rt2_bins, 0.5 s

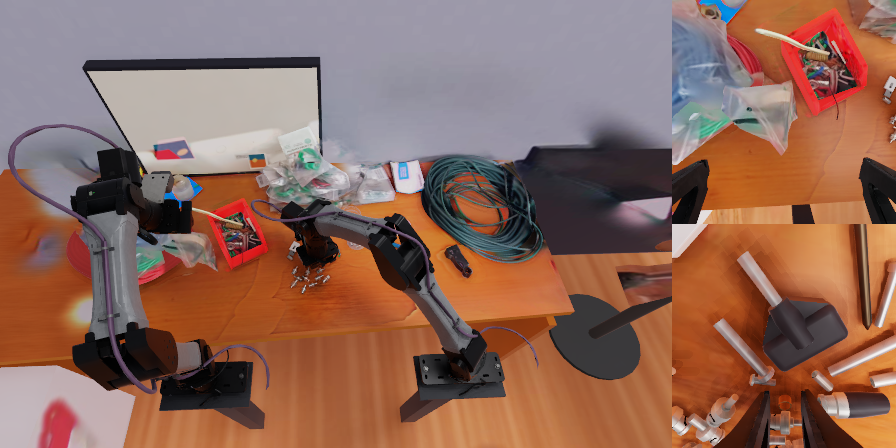R 304 36 14, -1 -1 -100, 44 -90 1, 18. L 272 359 297, 44 0 -90, 0 -100 0, 90. Camera -199 16 977, 56 -3 -83, -4 -100 1

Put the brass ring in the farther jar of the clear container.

0 128 128 128 126 129 128 255 128 128 128 128 128 128 0
